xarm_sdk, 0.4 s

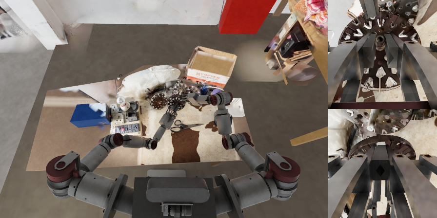R 575 -104 115, 44 39 -81, -42 -70 -57, 0. L 541 -60 77, 88 -46 -15, -42 -56 -72, 13. Camera -2 38 1191, 42 0 -91, 0 -100 1
right.set_servo_cartesian([574.7, -104.1, 114.8, -144.6, -8.5, -36.9])
right.set_gripper_position(0)
left.set_servo_cartesian([541.1, -59.7, 76.8, -101.7, -42.6, -109.7])
left.set_gripper_position(134)

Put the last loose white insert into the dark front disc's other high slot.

right.set_servo_cartesian([556.7, -111.1, 126.5, -144.1, -10.9, -35.5])
left.set_gripper_position(82)
